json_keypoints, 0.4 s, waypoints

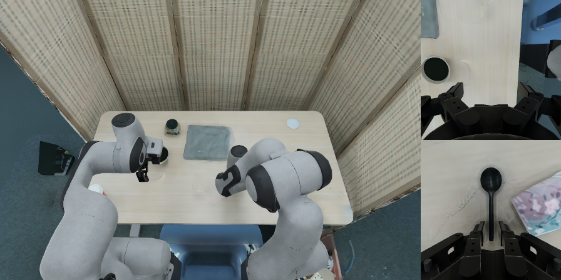R 395 -111 22, -1 0 -100, -14 -99 0, 21. L 326 258 309, -2 0 -100, -100 -2 2, 85. Camera -108 -18 1211, 54 2 -84, 3 -100 -1
{"right": {"points": [396.8, -111.1, 141.9, 398.4, -90.1, 22.0, 392.5, -131.0, 21.9]}, "left": {"points": [328.5, 258.3, 429.4, 274.0, 257.2, 310.3, 379.0, 259.0, 308.5]}}

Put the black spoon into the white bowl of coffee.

{"right": {"points": [396.4, -110.3, 139.9, 397.1, -100.4, 19.8, 394.2, -120.5, 19.9]}}
